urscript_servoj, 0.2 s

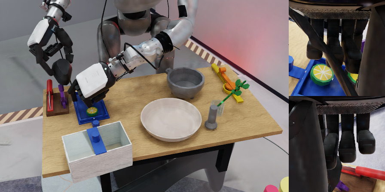R joints 67 -38 -13 -24 11 -33 -48, 31 -301 311, 48 42 -76, 58 -81 -8, 64, tips 7 70 201, -10 190 198, -14 78 131, -32 79 122, -51 87 115. L joints -87 -2 -57 33 45 -12 -25, 99 -225 219, -69 -3 -72, -5 100 1, 76, tips -48 -66 184, -71 -199 181, -50 -79 119, -66 -78 108, -83 -83 96. Camera 949 -281 874, -76 22 -62, 28 96 0
servoj([1.1640, -0.6714, -0.2280, -0.4237, 0.1989, -0.5727, -0.8369]) # right
rq_move(101) # right
set_thumb([0.007, 0.070, 0.201]) # right
set_index([-0.010, 0.190, 0.198]) # right
set_middle([-0.014, 0.078, 0.131]) # right
set_ring([-0.032, 0.079, 0.122]) # right
set_little([-0.051, 0.087, 0.115]) # right
servoj([-1.5221, -0.0381, -0.9942, 0.5701, 0.7856, -0.2177, -0.4287]) # left
rq_move(72) # left
set_thumb([-0.048, -0.066, 0.184]) # left
set_index([-0.071, -0.199, 0.181]) # left
set_middle([-0.050, -0.079, 0.119]) # left
set_ring([-0.066, -0.078, 0.108]) # left
set_little([-0.083, -0.083, 0.096]) # left

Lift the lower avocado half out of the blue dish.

rq_move(145) # right
set_thumb([0.007, 0.069, 0.200]) # right
set_index([-0.010, 0.190, 0.197]) # right
servoj([-1.5107, -0.0560, -1.0130, 0.6156, 0.8017, -0.2211, -0.3952]) # left
rq_move(80) # left
set_thumb([-0.047, -0.065, 0.184]) # left
